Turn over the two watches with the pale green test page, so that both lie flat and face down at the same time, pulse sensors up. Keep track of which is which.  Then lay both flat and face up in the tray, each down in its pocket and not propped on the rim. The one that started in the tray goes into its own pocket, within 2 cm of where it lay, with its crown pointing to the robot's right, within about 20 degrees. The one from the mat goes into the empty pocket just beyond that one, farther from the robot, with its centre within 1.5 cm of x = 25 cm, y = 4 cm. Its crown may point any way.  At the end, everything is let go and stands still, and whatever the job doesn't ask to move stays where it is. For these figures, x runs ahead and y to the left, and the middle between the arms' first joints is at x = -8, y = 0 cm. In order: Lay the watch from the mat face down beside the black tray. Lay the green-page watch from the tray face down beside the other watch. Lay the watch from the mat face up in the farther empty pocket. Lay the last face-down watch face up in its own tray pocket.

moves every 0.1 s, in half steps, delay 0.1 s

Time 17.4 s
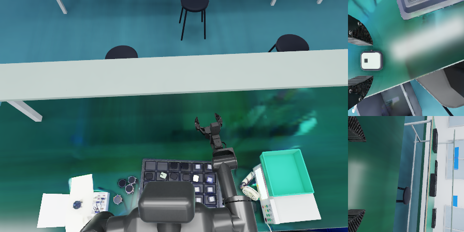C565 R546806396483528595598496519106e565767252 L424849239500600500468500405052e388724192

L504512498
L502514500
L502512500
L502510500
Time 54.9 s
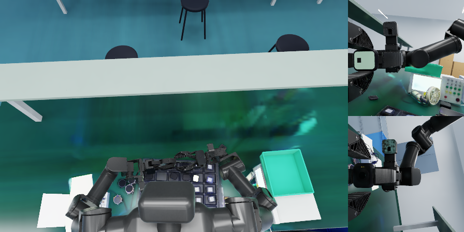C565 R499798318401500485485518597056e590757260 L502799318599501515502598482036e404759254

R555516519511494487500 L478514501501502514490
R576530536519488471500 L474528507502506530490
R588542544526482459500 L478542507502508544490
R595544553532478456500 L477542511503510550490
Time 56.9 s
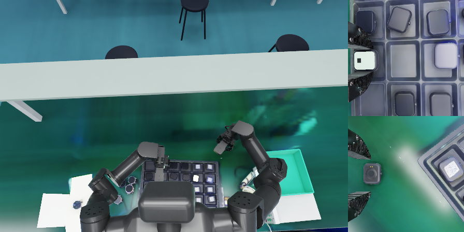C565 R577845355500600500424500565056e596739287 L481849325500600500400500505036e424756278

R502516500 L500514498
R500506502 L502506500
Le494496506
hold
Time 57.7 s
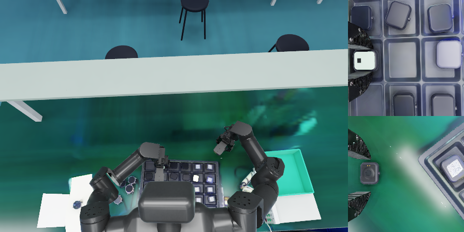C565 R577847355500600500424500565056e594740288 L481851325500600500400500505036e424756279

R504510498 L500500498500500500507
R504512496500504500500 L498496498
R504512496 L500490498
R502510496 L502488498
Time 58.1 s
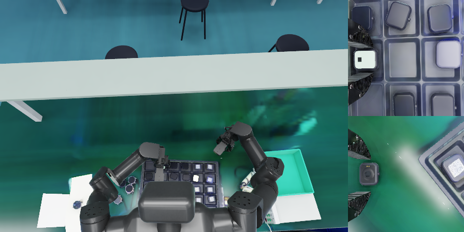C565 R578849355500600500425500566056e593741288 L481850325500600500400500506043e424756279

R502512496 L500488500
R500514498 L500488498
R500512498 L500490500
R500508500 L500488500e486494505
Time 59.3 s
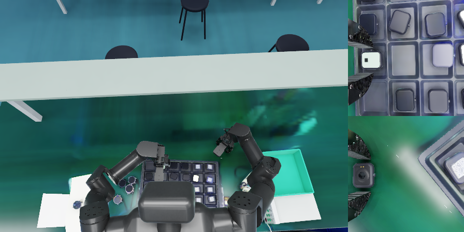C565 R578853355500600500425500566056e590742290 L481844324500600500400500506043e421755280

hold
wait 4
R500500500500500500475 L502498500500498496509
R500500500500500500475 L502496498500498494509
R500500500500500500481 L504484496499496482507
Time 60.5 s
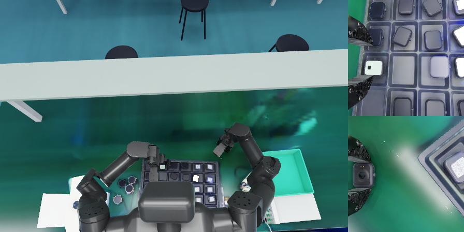C565 R578853355500600500425500566043e591741289 L484838324523597499403523501051e411754275

R496456496498504504490 L510462493500494460500
R473444485491508516490 L508462492500492462500
R449438473483514527490 L508462492498492462500
R428440464476520537490 L508462490498494462500
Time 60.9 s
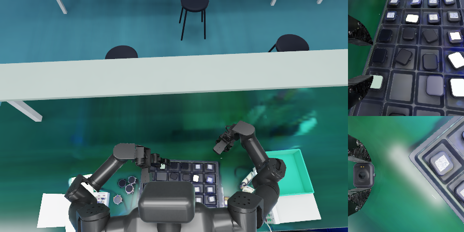C565 R573843352491599495428497570043e595740287 L487829322550586501414550495051e401752268

R414444460472522543490 L506462492498492462500
R408446453470522547490 L506462492498492462500
R406446451468524546490 L506464490498492464500
R408448451468524546490 L506466490498492464500
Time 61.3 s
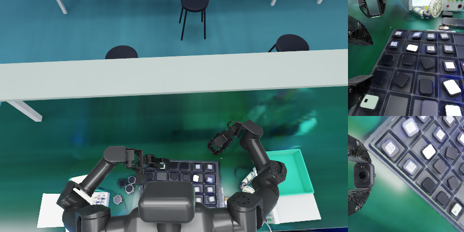C565 R554830344457588478442492581043e595742284 L489820321573568503433573490051e396751263

R406448451468524546490 L506466490498494462500
R406448449468524546490 L504466492498494462500
R404446449468524546490 L504466492498492464500
R405446447468524546490 L504466490498492464500
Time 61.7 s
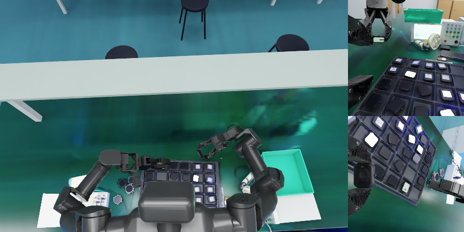C565 R533818334426561472461495592043e594747278 L492812319590544507457589487051e394751258

R407446447468522548490 L506466490498492462500
R407448447468522548490 L506466492498492462500
R404448449468524546490 L510464491498494462500
R414452452472520541490 L512470493498494468500
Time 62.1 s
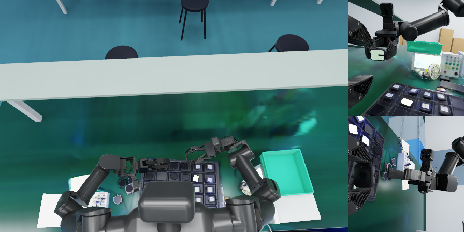C565 R513806325406524477478506597043e592754267 L493803318598517512485598484051e395753255

R422460456474516535490 L514476495497494472500
R449476473485510521490 L514486497499496484500
R471490483494504510490 L512496497498500494500
R490494496 L508498496
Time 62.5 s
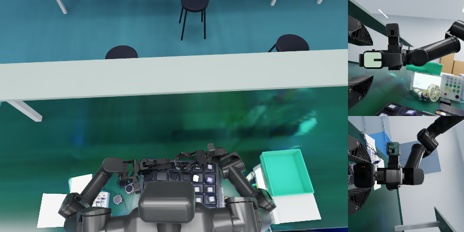C565 R499799318401501485485517597043e588759258 L496799317599501515502599483051e398755254

R498496498 L504498498
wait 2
L506498500
L510496501
L520496501
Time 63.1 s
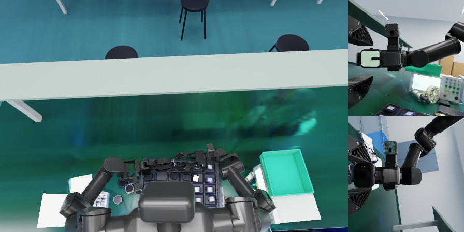C565 R499798318401500485485517597043e588759257 L497799317599500515503598483051e399756255

L528494503
L528494503
L520496503
L510496503
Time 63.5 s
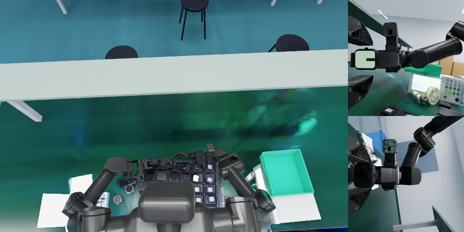C565 R499798318401500485486517597043e588759257 L501799318599500515503598482051e401757255

L504498500
hold
hold
L502498500500500500473
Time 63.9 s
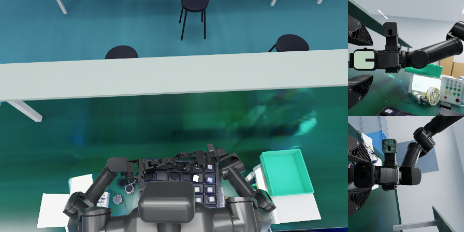C565 R499798318401500485486517597043e588759257 L502798318599500515503598482051e401757255

L502496500500500500473
L500498500500500500480
L500498500500500500489
L500498500500500500489
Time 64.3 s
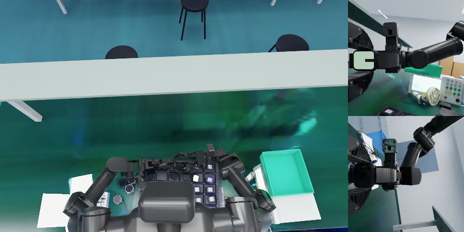C565 R499798318401500485486517597043e588759257 L502798318599500515502598483037e401757255

L500498500500500500489
R498502500500500500515
R498502500500500500515
R500500500500500500512
R498500500500500500505
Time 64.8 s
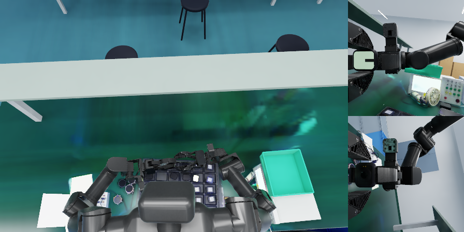C565 R499798318401500486486517597054e588759257 L502798318599500515503598483037e401757255

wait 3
R504500500 L496502500
R510500501 L494502500
R524500503 L484512495501502510490
R536500506 L474522493501504520490
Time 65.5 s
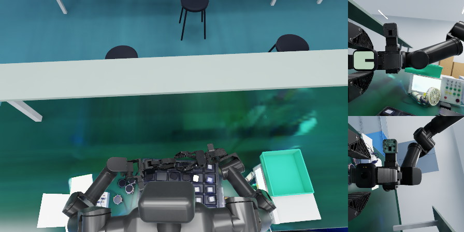C565 R500798318401500485485517597056e588759257 L501799318599502514501598483037e400756255

R534500508 L472536493502506538490
R526500505 L475550489503510552490
R520500503 L475550489503510556490
R520500503 L476552491503512558490
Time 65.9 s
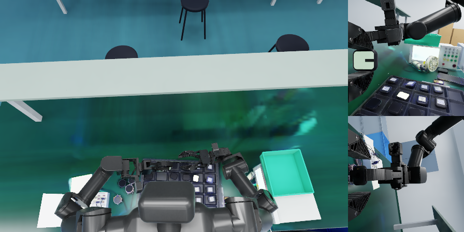C565 R505798319401500485485517597056e589758258 L495809315594533509468593484037e395753254

R518500503 L480550491503512558490
R518500505 L480552491505512560490
R518500505 L481552487503514558490
R520500505 L485550489503514558490
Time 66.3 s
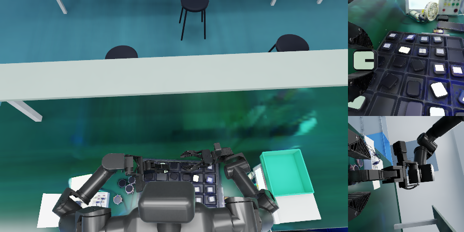C565 R508798319401500485485518597056e590757258 L489822313569572503428569489037e394752256

R520498505 L485552489503512558490
R518498505 L487552489503512558490
R518498505 L485554489503514558490
R518498505 L487554489503514556490
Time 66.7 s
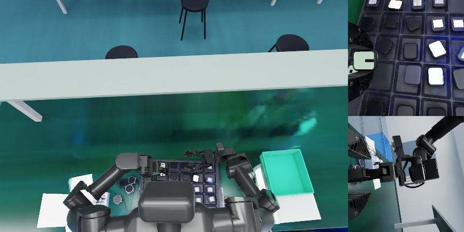C565 R511798319401500485485518597056e591757258 L483835310529596500404529498037e402755262

R514498505 L488556491502510542490
R512498505 L494558494500506530490
R508498504 L492550500501502518490
R506498504 L502540500
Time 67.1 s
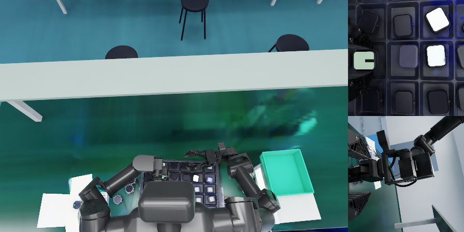C565 R513799320401500485486518597056e591757258 L480846309501600500400501504037e413759267

R504498504 L498526502
R504498502 L500512502
R502498502 L502504502
L502502504
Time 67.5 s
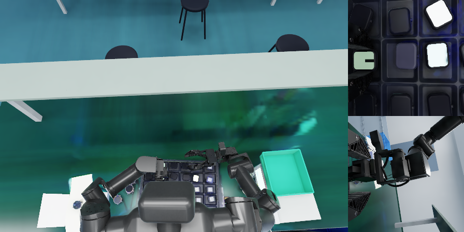C565 R513799320401500485486518597056e591757258 L480851308500600500400500504037e415760268

L502500504
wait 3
L502500502500500500514
L500500502500500500507
hold
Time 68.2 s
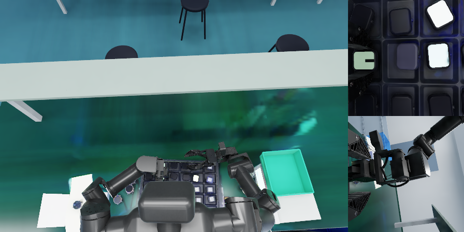C565 R513798320401500485486517597056e591757258 L480851309500600500400500504041e416760268

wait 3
L500496500
L500494500
L500476500
L498458500
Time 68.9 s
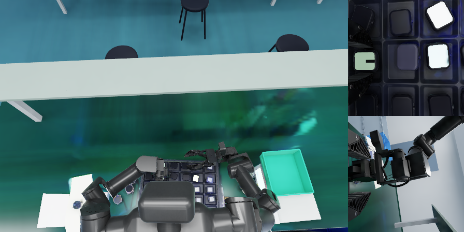C565 R513798320401500485486517597056e591757258 L481850309500600500400500504043e415759268

L500436502
L500424502
L502440502
L500460502
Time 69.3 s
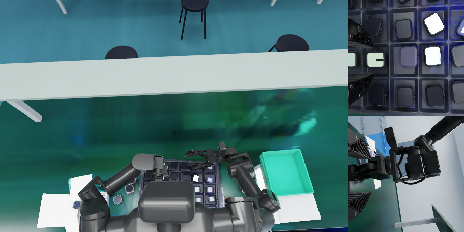C565 R513798320401500485486517597056e591757258 L481837309500600500400500504043e412758268

L498482500
L498494502
hold
hold
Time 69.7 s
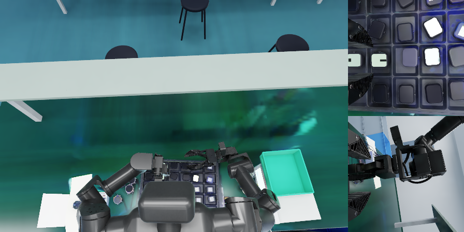C565 R513798320401500485486517597056e591757258 L481834309500600500400500504043e411758268

hold
hold
hold
hold
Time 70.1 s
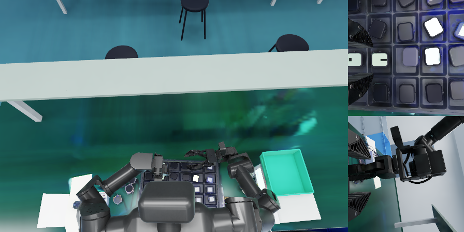C565 R513798320401500485486517597056e591757258 L480833309500600500400500504043e411758268

hold
hold
hold
hold
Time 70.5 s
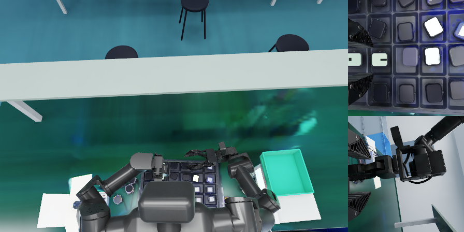C565 R513798320401500485486517597056e591757258 L480833309500600500400500504043e411758267

hold
hold
hold
hold
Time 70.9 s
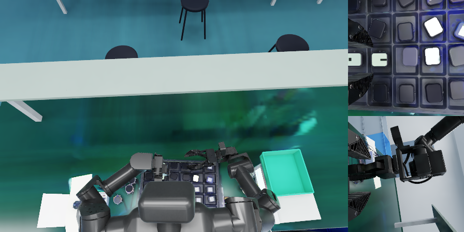C565 R513798320401500485486517597056e591757258 L480833309500600500400500504043e411758267

done
